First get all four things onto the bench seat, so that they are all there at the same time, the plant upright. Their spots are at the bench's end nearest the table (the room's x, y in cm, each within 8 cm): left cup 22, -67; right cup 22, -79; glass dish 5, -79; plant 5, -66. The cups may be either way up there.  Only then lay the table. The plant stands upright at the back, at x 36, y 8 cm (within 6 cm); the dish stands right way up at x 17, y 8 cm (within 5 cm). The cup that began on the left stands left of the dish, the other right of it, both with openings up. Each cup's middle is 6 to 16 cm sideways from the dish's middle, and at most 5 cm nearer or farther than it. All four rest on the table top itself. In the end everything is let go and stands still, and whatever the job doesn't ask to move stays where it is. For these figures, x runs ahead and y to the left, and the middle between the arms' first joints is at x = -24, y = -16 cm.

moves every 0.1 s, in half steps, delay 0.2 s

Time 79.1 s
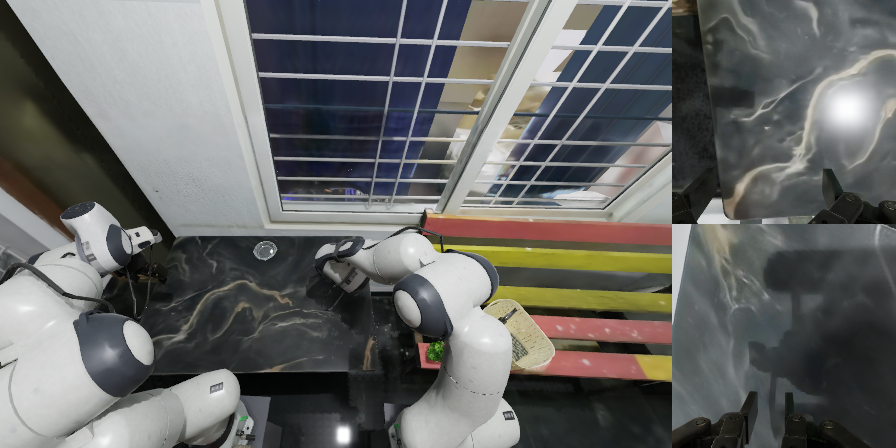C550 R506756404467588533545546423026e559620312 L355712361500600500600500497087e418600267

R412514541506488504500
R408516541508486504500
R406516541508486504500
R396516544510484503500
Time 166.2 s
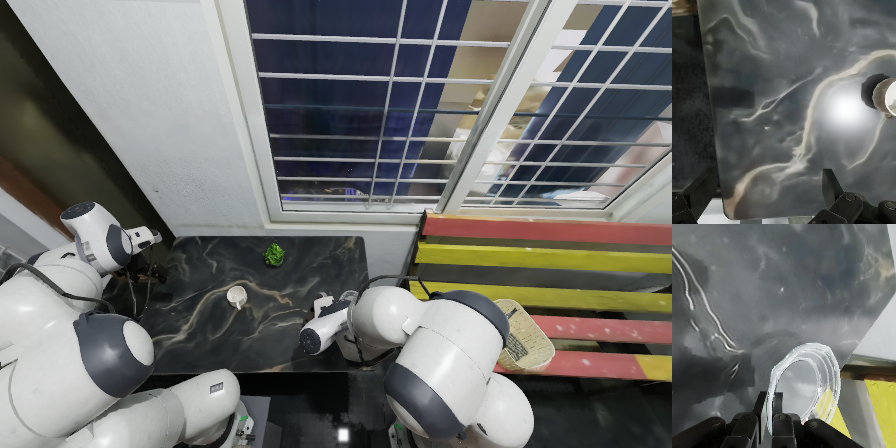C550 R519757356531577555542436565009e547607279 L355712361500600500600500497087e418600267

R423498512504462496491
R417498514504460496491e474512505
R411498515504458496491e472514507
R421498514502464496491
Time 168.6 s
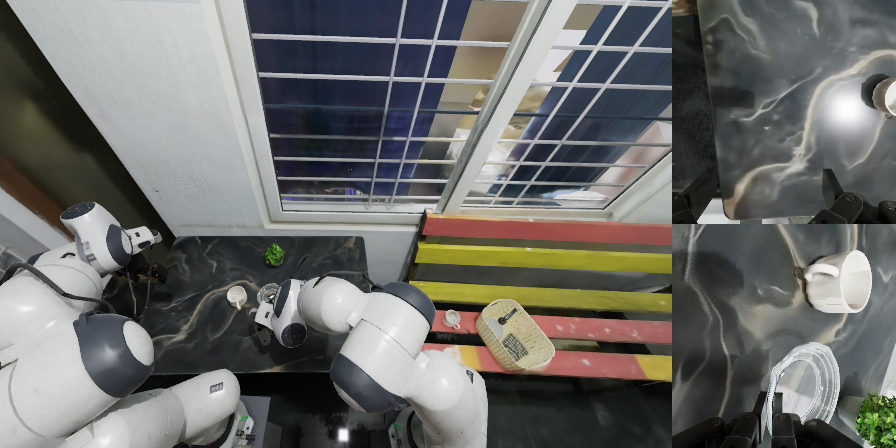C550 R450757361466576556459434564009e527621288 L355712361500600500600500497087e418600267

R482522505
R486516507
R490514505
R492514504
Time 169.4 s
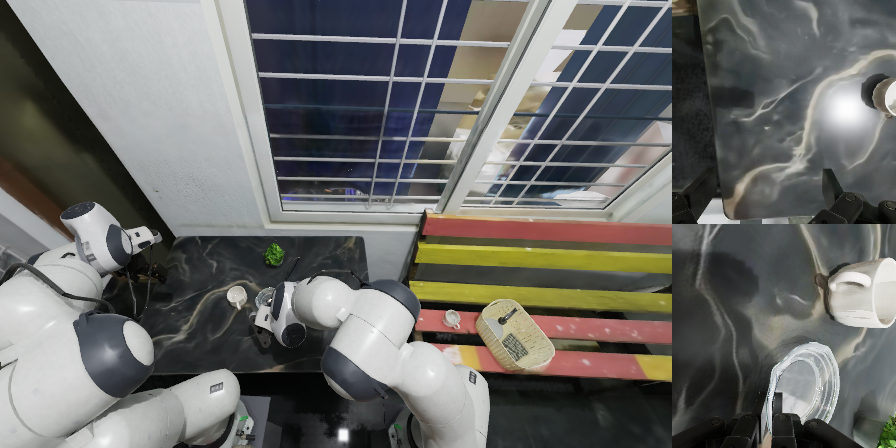C550 R448765361464577553457436563009e523627292 L355712361500600500600500497087e418600267

R492498508
R494498506
R494498506
R494498506
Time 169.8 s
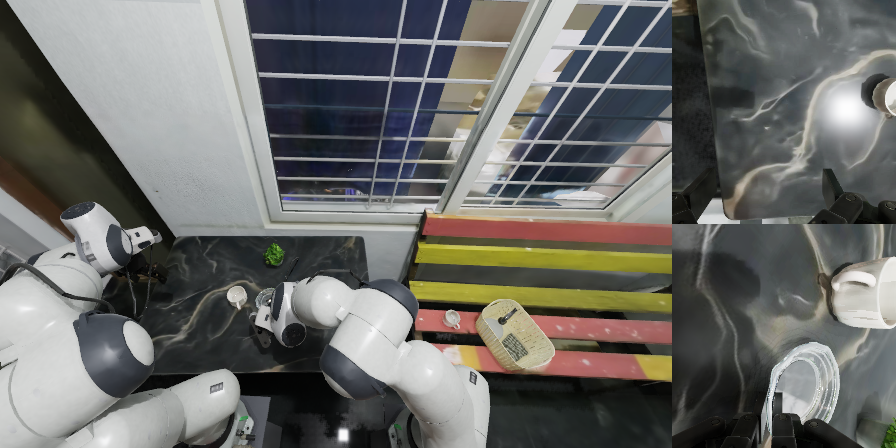C550 R447766361464577553457436563009e523627293 L355712361500600500600500497087e418600267

R496498506
R498500504
R498500502
hold
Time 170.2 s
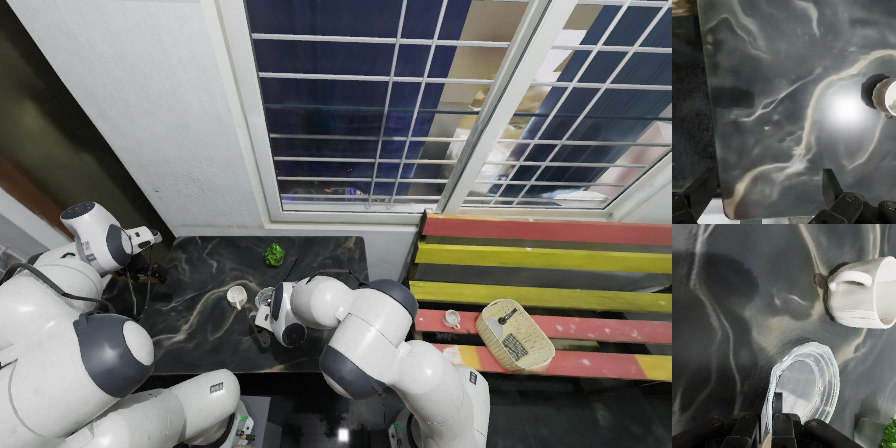C550 R447765362463576554458435563009e523627293 L355712361500600500600500497087e418600267

hold
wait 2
R502500498502500500517
R502500498502500500517
R502500498500500500517
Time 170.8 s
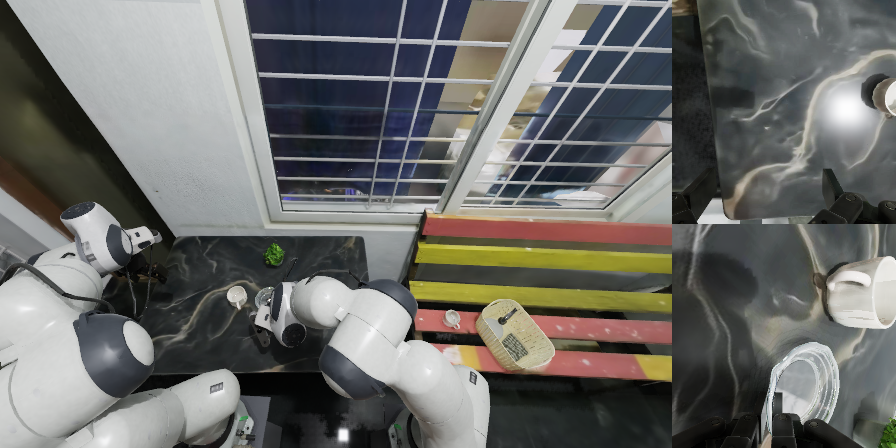C550 R447765362463576554458435563009e523628293 L355712361500600500600500497087e418600267

R504500496500500500506
R504500496
R504500496
R504500498
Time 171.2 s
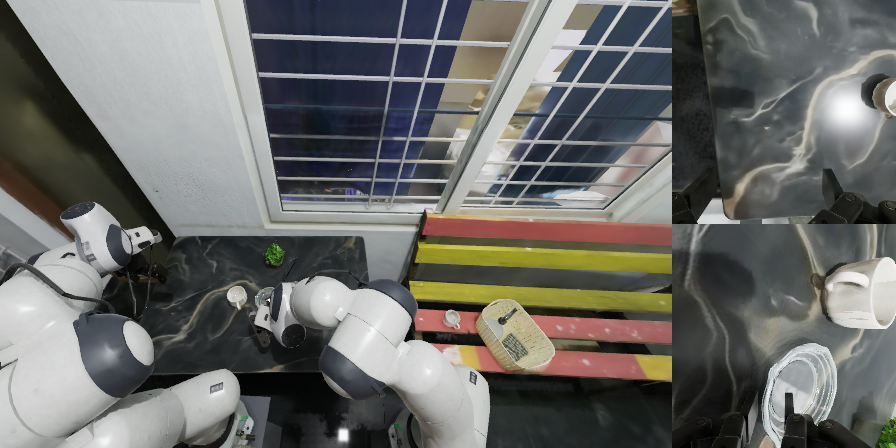C550 R446765362463575555458434562026e523628293 L355712361500600500600500497087e418600267

R504500498
R504500498
R504500498
R504500498
R511488489
R517474481
R541448474496508500500
R562422469492516502500
R585418477488526505500
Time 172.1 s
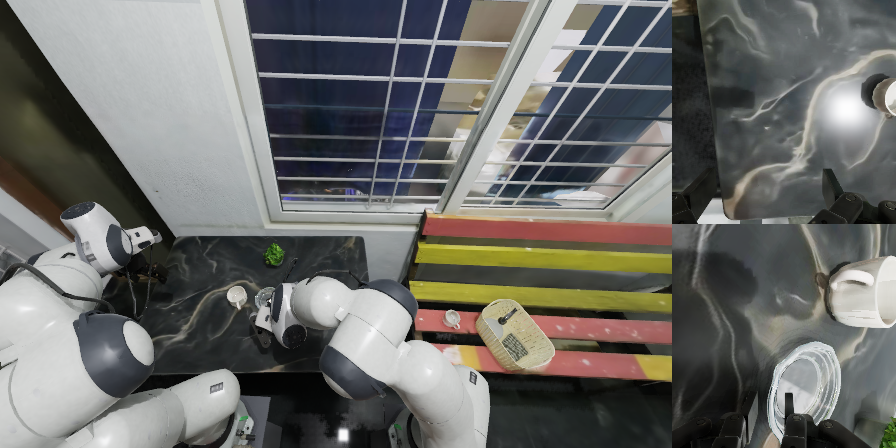C550 R448765361463576554458435563026e524626292 L355712361500600500600500497087e418600267

R599422485486532503500
R598438491486530503500
R600454493484532503540
R600466495482534503540
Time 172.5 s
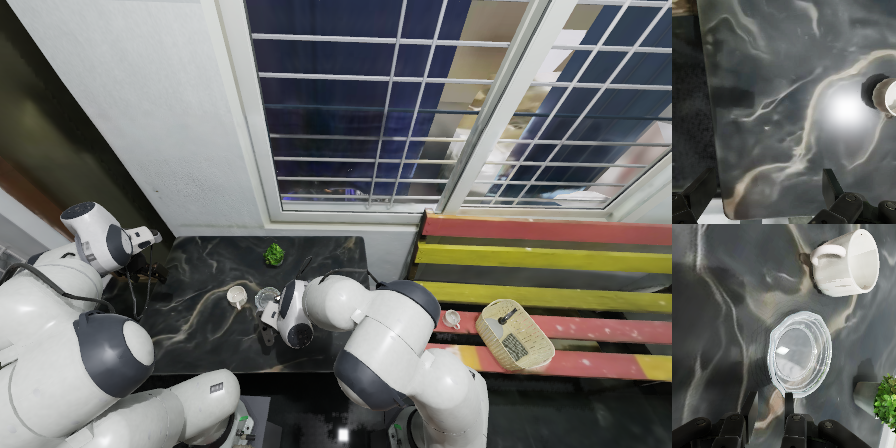C550 R457757360468577555468437571026e530619288 L355712361500600500600500497087e418600267

R588474495482530503540
R588480495482532505540e562466493
R588482497480534507533e562470497
R582484498482530505520
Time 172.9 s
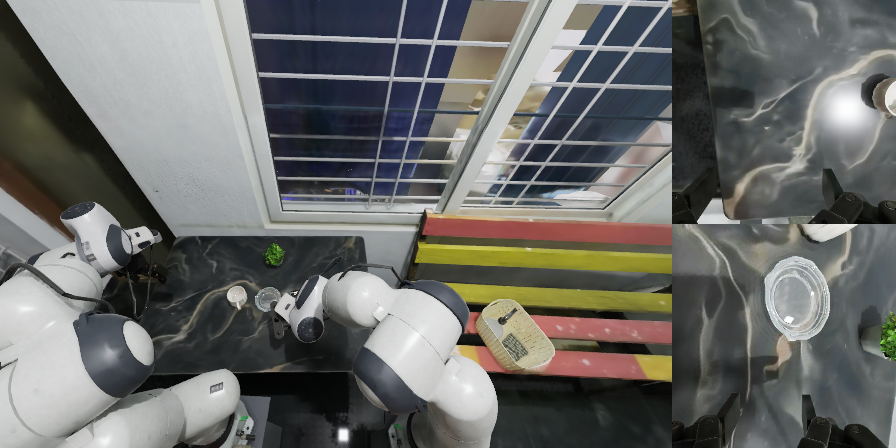C550 R472754360477581554482442580061e538613286 L355712361500600500600500497087e418600267

R588486503482532505507
R592486505482532507500
R582486506482530507500
R586486505482532509500
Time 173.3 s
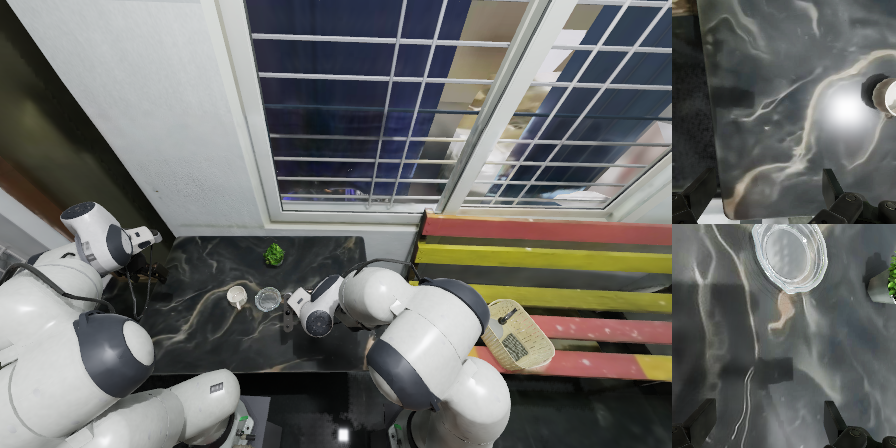C550 R484754360485585550498449586088e544611287 L355712361500600500600500497087e418600267

R586486505480534509500
R578486504482530509500
R582486506483530511500
R587486507483532511500
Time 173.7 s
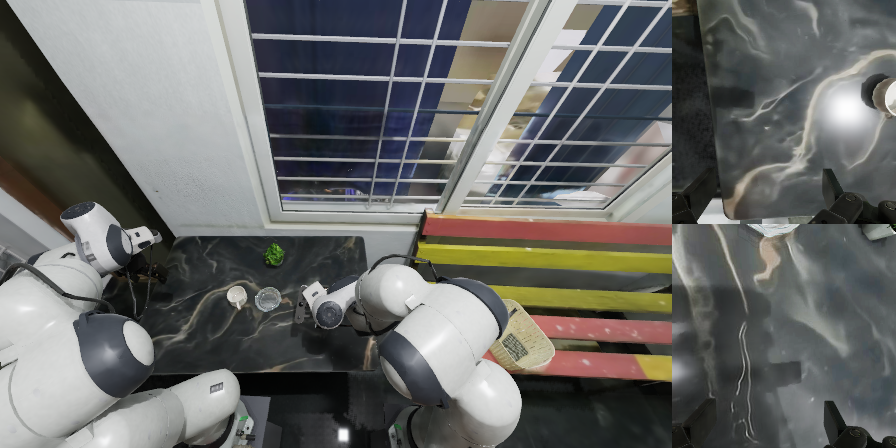C550 R498755361492589546515456588088e549609287 L355712361500600500600500497087e418600267

R579486508485530511500
R583486508485530511500
R585484509485532513500
R577484510487530513500
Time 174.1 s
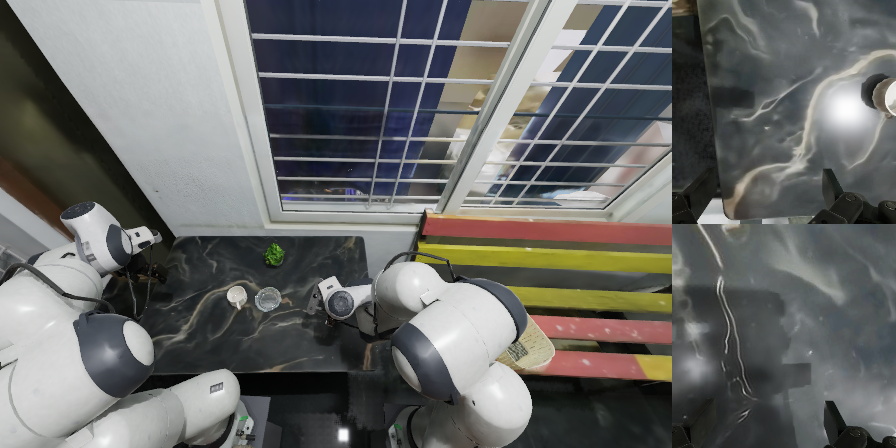C550 R511757362498592539531464588088e554607287 L355712361500600500600500497087e418600267

R579484512487532513500
R581484512487534513500
R573484512487530513500
R579486512487530511500
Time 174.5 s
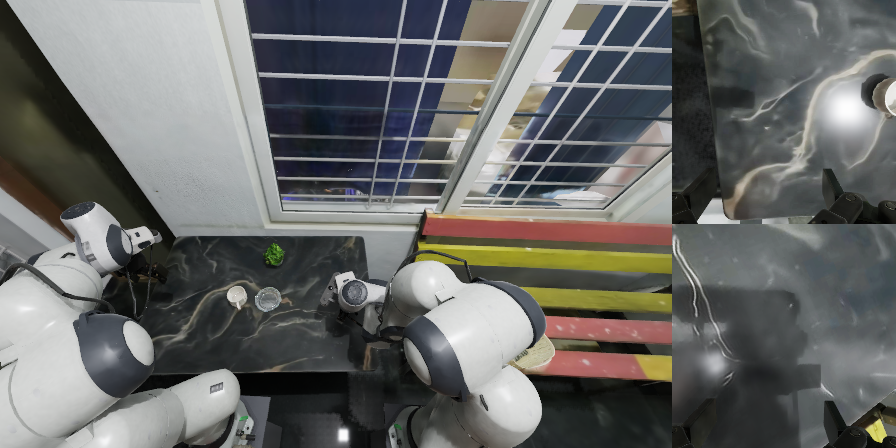C550 R524758363502595531548472583088e559606287 L355712361500600500600500497087e418600267

R583486512487532511500
R577484512488530509500
R581486514488530509500
R585486515488532509500
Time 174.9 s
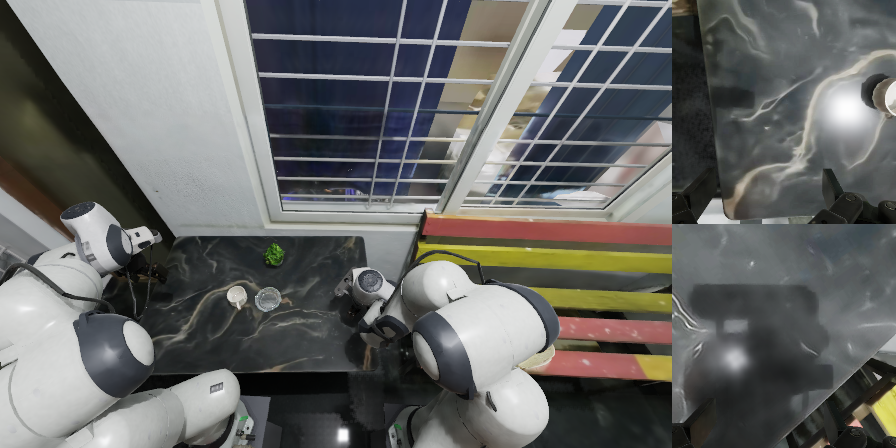C550 R536759363503597522562480576088e563605287 L355712361500600500600500497087e418600267

R577488516488530509500
R581492518491530511500
R581498522491532511500
R581502524490530509500
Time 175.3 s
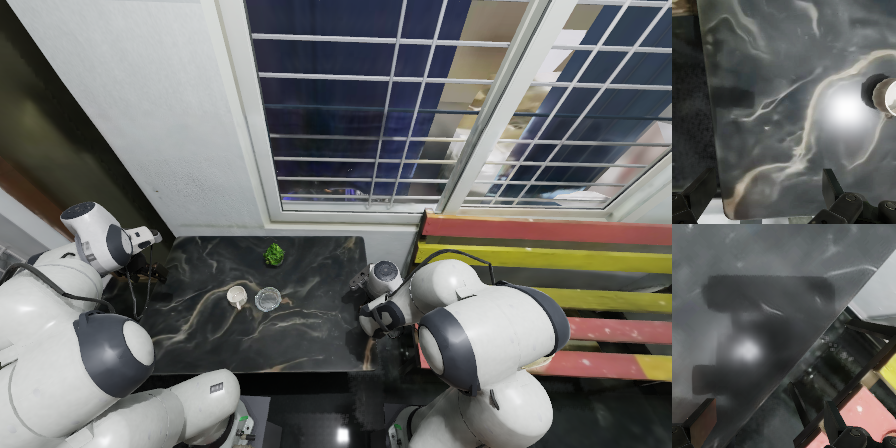C550 R549760363504599514575487565088e566605287 L355712361500600500600500497087e418600267

R586508527490530509500
R588516533490530507500
R592524539490530507500
R568520540494520502500
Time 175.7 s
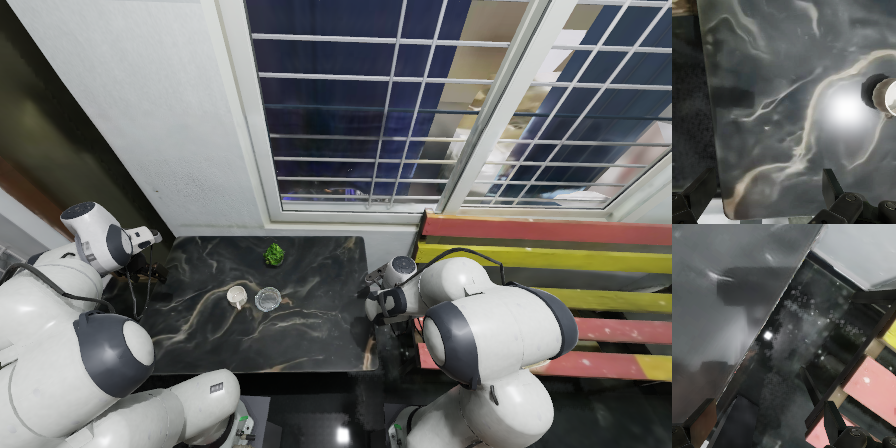C550 R561761362502600506585495552088e568605288 L355712361500600500600500497087e418600267

R568524540496514502500
R570528540498512502500
R582532540498512504500
R572526540498508502500
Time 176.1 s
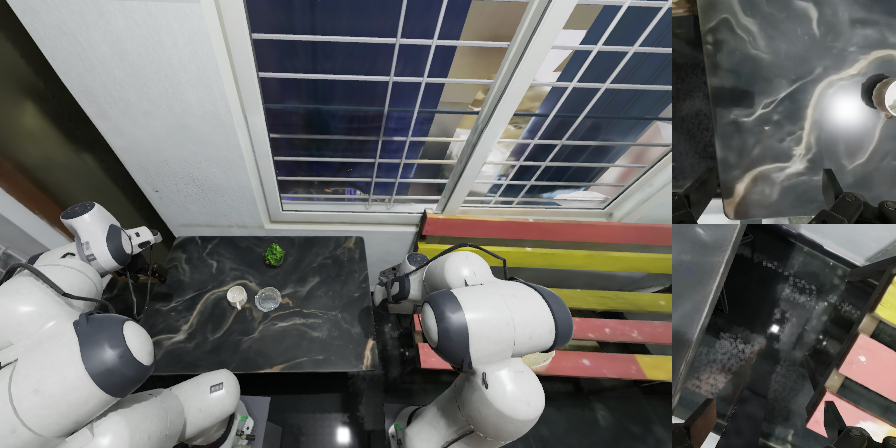C550 R573765363501600501591499541088e569607294 L355712361500600500600500497087e418600267

R578526540
R580528542
R588532541
R578526540
